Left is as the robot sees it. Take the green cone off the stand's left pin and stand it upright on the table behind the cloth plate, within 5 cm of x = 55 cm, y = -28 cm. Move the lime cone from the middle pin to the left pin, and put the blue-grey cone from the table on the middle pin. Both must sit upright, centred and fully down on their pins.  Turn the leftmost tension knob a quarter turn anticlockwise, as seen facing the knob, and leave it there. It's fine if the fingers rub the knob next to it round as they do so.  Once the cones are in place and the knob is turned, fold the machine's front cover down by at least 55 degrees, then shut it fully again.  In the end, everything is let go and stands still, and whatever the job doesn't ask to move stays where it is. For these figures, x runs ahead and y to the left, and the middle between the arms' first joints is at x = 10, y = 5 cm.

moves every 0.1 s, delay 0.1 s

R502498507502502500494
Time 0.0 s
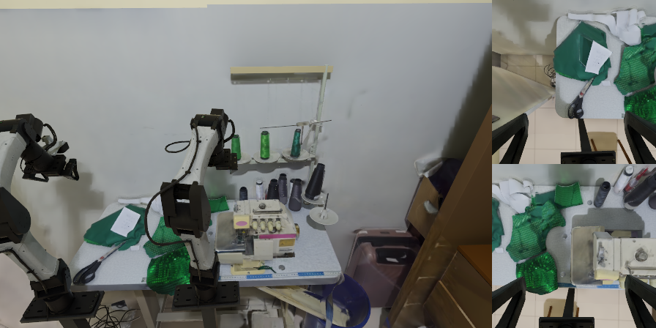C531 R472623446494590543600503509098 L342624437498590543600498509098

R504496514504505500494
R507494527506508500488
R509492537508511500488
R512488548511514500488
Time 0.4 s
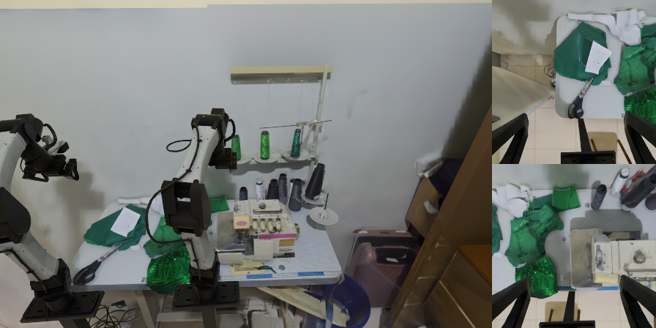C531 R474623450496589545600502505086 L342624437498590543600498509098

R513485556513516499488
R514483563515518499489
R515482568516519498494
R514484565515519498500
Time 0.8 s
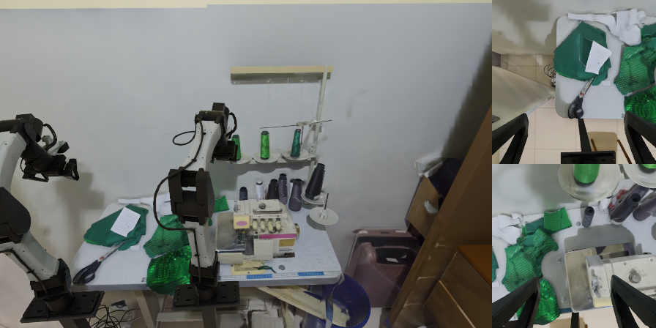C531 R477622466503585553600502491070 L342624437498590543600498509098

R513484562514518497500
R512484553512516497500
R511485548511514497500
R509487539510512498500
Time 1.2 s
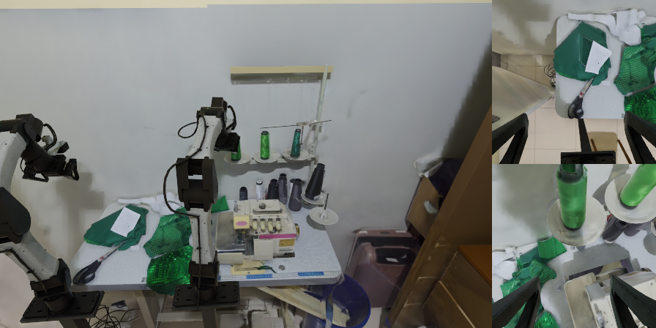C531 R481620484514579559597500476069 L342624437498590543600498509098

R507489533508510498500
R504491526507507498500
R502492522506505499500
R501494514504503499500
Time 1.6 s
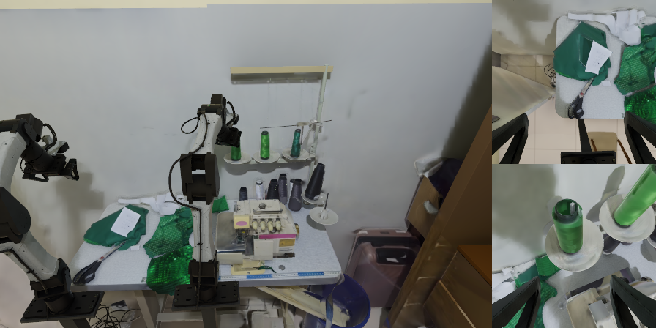C531 R483618493521576562595500468069 L342624437498590543600498509098

R500494510504502499500
R500494507503502499500
R499495506503501500500
R499495506
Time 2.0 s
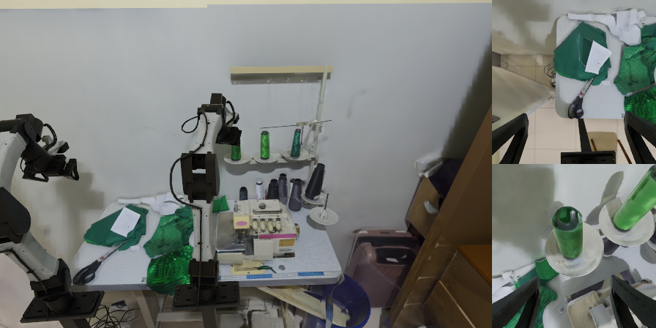C531 R483618494522575562594500467069 L342624437498590543600498509098

R499496505
R499496505
R500498504
R500499503
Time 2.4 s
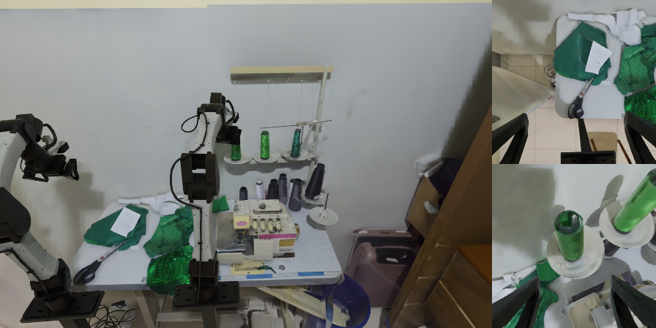C531 R483617495522574564594500467069 L342624437498590543600498509098

hold
hold
hold
hold
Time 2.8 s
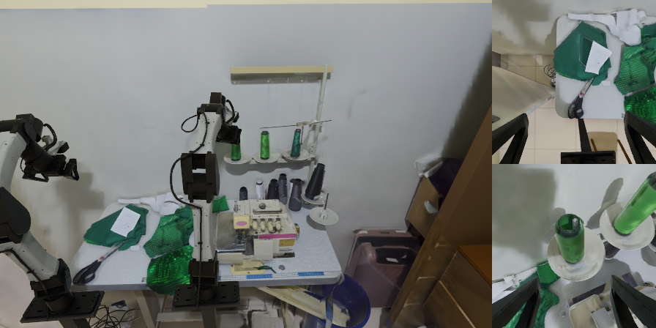C531 R483617496522573564594501467069 L342624437498590543600498509098

R501502505500500499494
R502503511501500499494
R505507520
R507510526
R509512530
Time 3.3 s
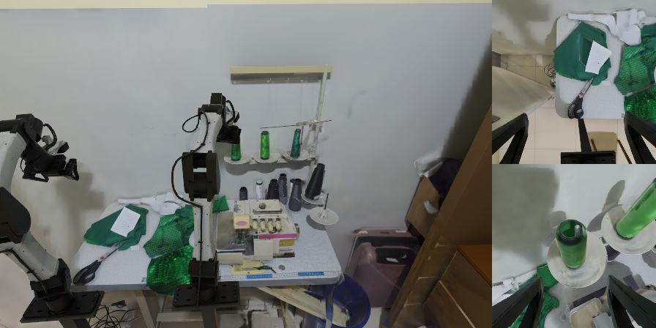C531 R483618500523573565594500466064 L342624437498590543600498509098

R511514531
R510512526
R511510522
R510506515
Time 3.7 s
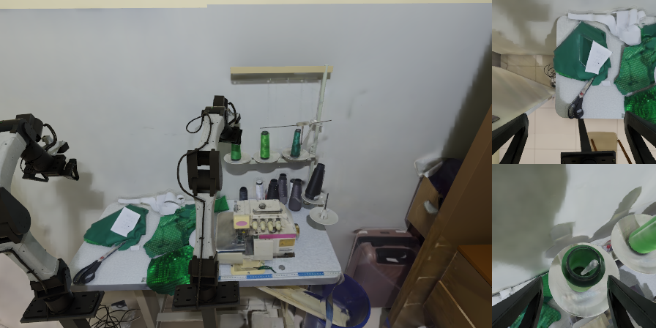C531 R484624510523573564594500466064 L342624437498590543600498509098

R508503511
R506501506
R504500503
R504501500500498500494
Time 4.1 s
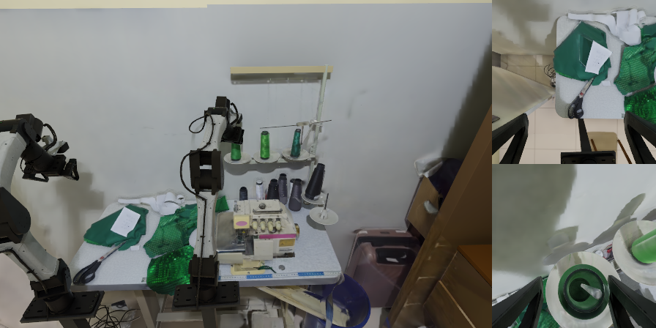C531 R486625514524572565594500466064 L342624437498590543600498509098

R504502499499498500494
R504502499499499500488
R504503498499499500488
R503503498499499500488
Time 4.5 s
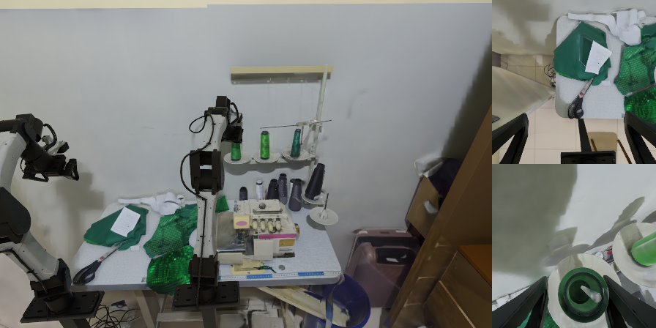C531 R487624514524572566594500466051 L342624437498590543600498509098

R500503499499499500488
R499500499499499500488
R497499499500499501488
R497499499500499501488
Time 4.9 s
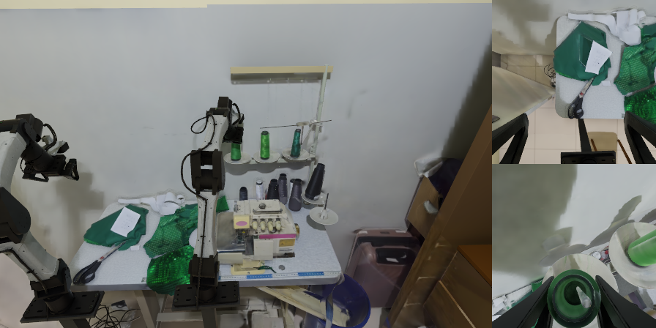C531 R488625514524572565594499466040 L342624437498590543600498509098

R497499499500499501494
R497499499500499501494
R499492499503499500494
R500484500505499499504
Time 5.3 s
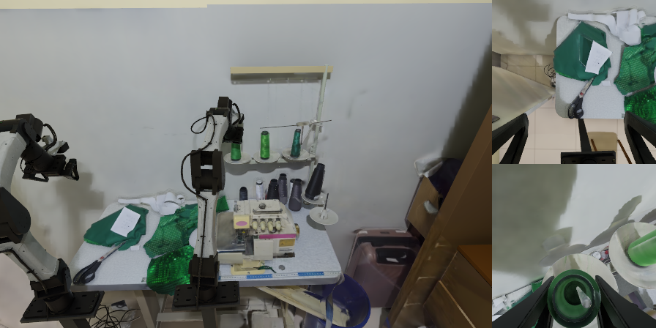C531 R488625514524572565594499466039 L342624437498590543600498509098

R501471498509500497500
R501457497513500496500
R502443494517500494500
R502430491521501493500
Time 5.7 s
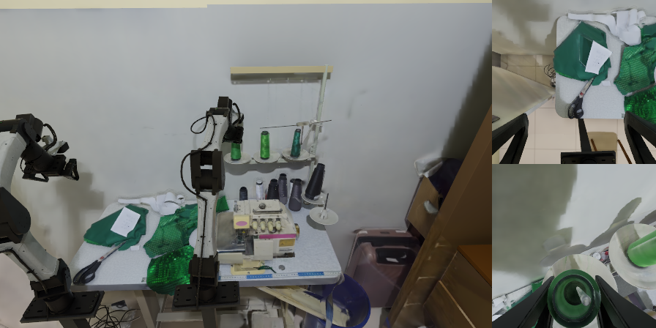C531 R488623513524571566594499467039 L342624437498590543600498509098

R501424487523501492500
R500424485522502492500
R499430485520502492500
R496435485518502493500
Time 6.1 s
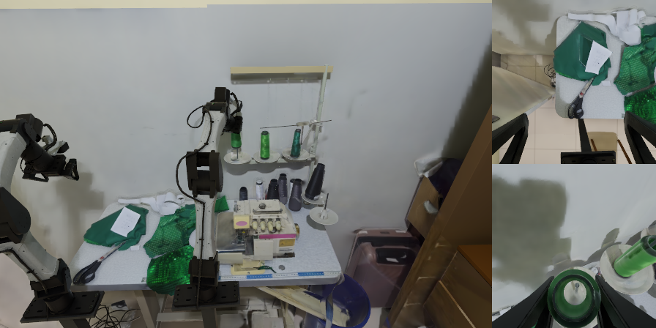C531 R487607510526558577595500468039 L342624437498590543600498509098

R498442487517503494500
R500445488517503494500
R500450487515504495500
R500455486514504496500
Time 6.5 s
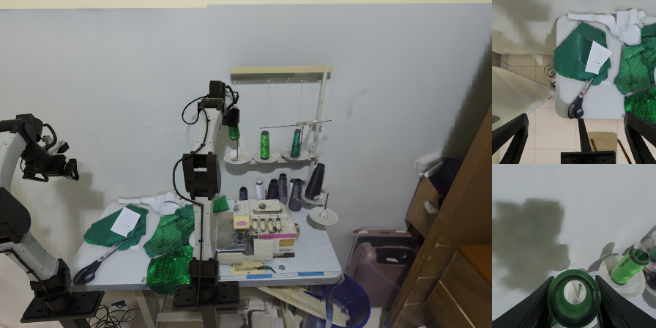C531 R485597508527549583595500469039 L342624437498590543600498509098

R498463483511504496500
R496468481510504497500
R492472476508505497500
R490474472508505498500
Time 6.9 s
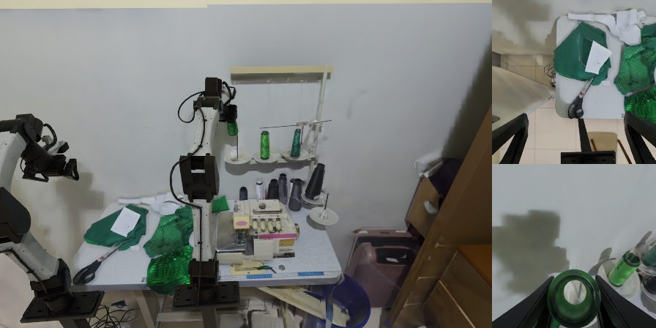C531 R483591504528545585595499469039 L342624437498590543600498509098

R488476470508505498500
R488480469508505499500
R493482473508507500500
R496485477508508501500
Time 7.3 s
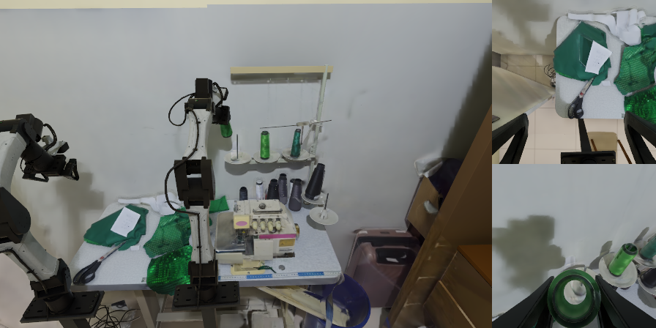C531 R476590495528544585596497471039 L342624437498590543600498509098

R502491482508514503500
R504497484507518504500
R504505483507523506500
R504512481507527507500
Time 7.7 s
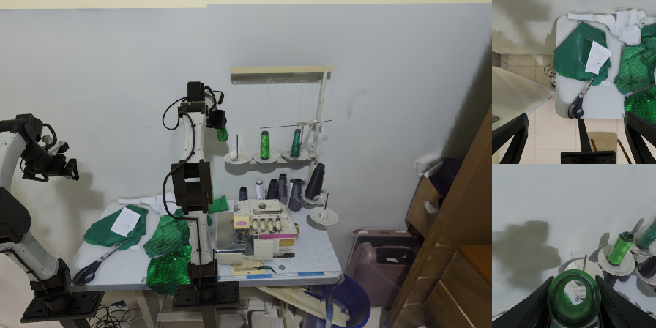C531 R474593491533545583593499464039 L342624437498590543600498509098

R503528479508532509500
R503540479509535511500
R504555481509536511500
R505561485510537510500
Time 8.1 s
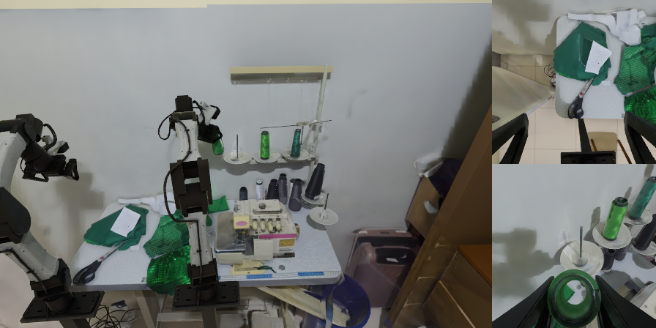C531 R470608487547550573583505444039 L342624437498590543600498509098

R508565491511536509500
R508569498511535507500
R511576502509534505500
R512577505508533503500
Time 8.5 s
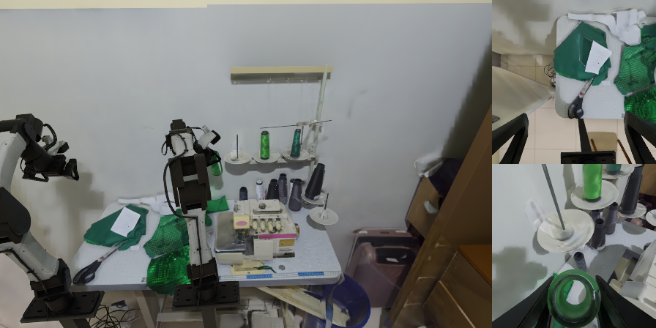C531 R469632485561555557562512423039 L342624437498590543600498509098

R514575505507532502500
R516575503505531500500
R519572501501529499500
R521568502499528499500
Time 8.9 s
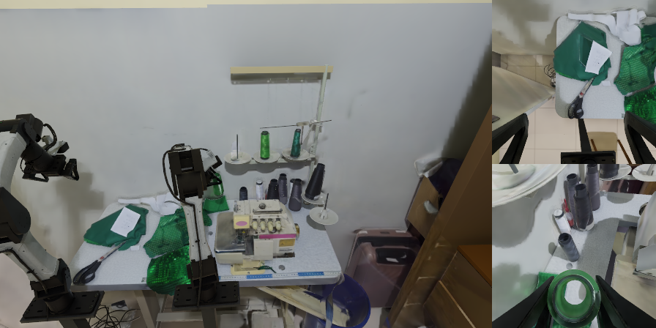C531 R470662488570560539538514409039 L342624437498590543600498509098

R524557504497525499500
R523552502493522501500
R521544499490517503500
R519537497488513504500
